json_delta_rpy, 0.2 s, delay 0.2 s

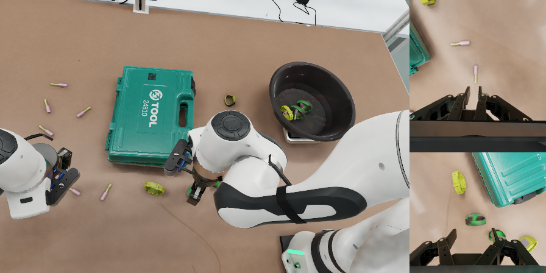R 200 -147 89, 0 -1 -100, 90 -44 0, 78. L 223 235 64, 0 0 -100, -86 50 0, 23. Camera -1 -2 851, 42 -20 -89, -6 -98 20

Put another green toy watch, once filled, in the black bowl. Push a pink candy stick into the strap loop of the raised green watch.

{"right": {"position": {"x": -0.8, "y": -0.4, "z": -24.0}, "rotation": {"roll": 0.0, "pitch": 0.0, "yaw": 0.5}}, "left": {"position": {"x": 0.5, "y": 0.2, "z": -18.5}, "rotation": {"roll": 0.0, "pitch": -0.1, "yaw": 0.0}, "grip": 0.26}}
